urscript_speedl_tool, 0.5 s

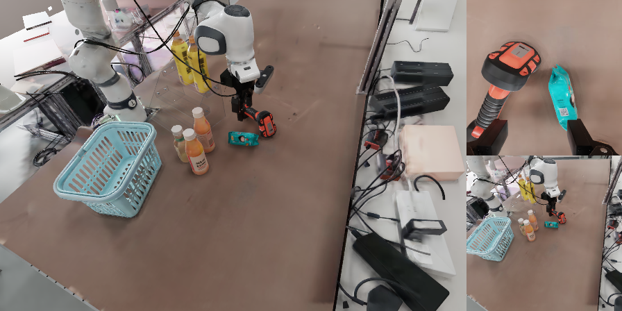R -16 587 729, 0 100 4, -43 4 -90, 64. Camera 718, -8 75 65, 99 11 0

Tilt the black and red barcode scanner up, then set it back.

speedl(in_tool([0.008, -0.145, -0.004, 0.06, -0.31, 0.92]), a=5)
rq_move(0)
